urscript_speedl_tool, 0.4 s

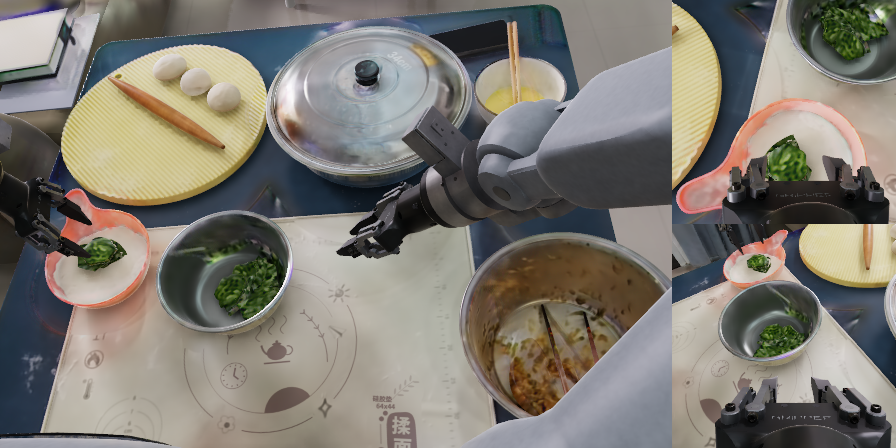R -71 674 430, -65 73 20, 44 15 88, 34. L -481 749 516, 33 94 8, 21 0 -98, 60. Camera 856, -11 82 56, 99 13 0

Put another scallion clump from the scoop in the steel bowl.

speedl(in_tool([0.000, 0.000, 0.000, 0.00, 0.00, 0.00]), a=5) # right
rq_move(168) # right
speedl(in_tool([-0.019, -0.010, -0.001, -0.03, -0.01, 0.04]), a=5) # left
rq_move(102) # left
